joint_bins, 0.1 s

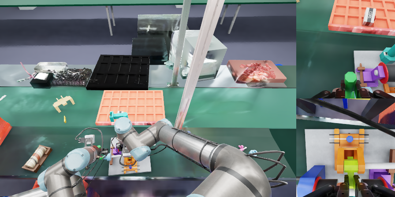R joints 130 -75 110 -130 -93 32, 346 144 89, 10 2 -99, -15 99 0, 12. L joints 34 -151 155 -108 -64 -241, 307 301 136, 50 6 -87, 15 -99 2, 20. Camera -59 10 974, 68 4 -73, 5 -100 0

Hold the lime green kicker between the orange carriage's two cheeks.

128 128 128 128 128 128 0 127 129 128 128 128 127 0
